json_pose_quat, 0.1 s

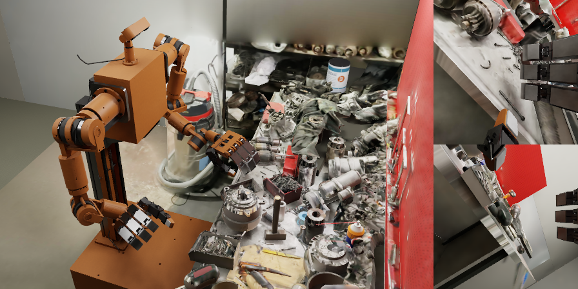R 320 -428 89, 93 -1 -36, 0 100 -2, 114, tips -129 -30 147, -226 -162 111, -204 -195 107, -177 -221 95. L 458 73 26, 34 12 -93, 92 15 35, 40, tips -134 62 126, -135 108 126, -111 134 126, -87 159 114. Camera 915 -1471 1281, -28 78 -56, 94 34 0
{"right": {"position": [0.320, -0.428, 0.089], "rotation": [0.565, -0.007, 0.825, -0.008], "gripper": 0.114, "thumb": [-0.129, -0.030, 0.147], "index": [-0.226, -0.162, 0.111], "middle": [-0.204, -0.195, 0.107], "ring": [-0.177, -0.221, 0.095]}, "left": {"position": [0.458, 0.073, 0.026], "rotation": [0.090, 0.634, 0.752, 0.159], "gripper": 0.040, "thumb": [-0.134, 0.062, 0.126], "index": [-0.135, 0.108, 0.126], "middle": [-0.111, 0.134, 0.126], "ring": [-0.087, 0.159, 0.114]}}

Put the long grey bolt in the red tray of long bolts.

{"right": {"position": [0.319, -0.429, 0.087], "rotation": [0.565, -0.008, 0.825, -0.008], "middle": [-0.204, -0.195, 0.108], "ring": [-0.176, -0.221, 0.095]}, "left": {"position": [0.457, 0.073, 0.016], "rotation": [0.086, 0.635, 0.752, 0.157], "thumb": [-0.134, 0.063, 0.126]}}
